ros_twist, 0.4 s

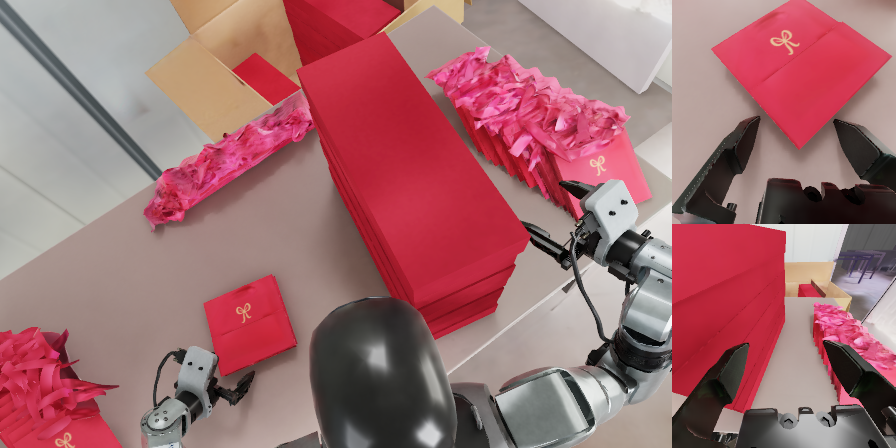R 245 -265 222, 87 42 -27, 43 -90 -1, 82. L 205 282 10, 57 -44 -70, -61 -79 0, 82. Camera -15 -6 829, 47 4 -88, -23 -96 -17

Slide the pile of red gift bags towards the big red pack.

right_twist: {linear: {x: 0.000, y: 0.000, z: 0.000}, angular: {x: 0.00, y: 0.00, z: 0.00}}
right_gripper: {position: 0.082}
left_twist: {linear: {x: 0.046, y: -0.058, z: 0.001}, angular: {x: 0.01, y: 0.00, z: 0.04}}
left_gripper: {position: 0.082}
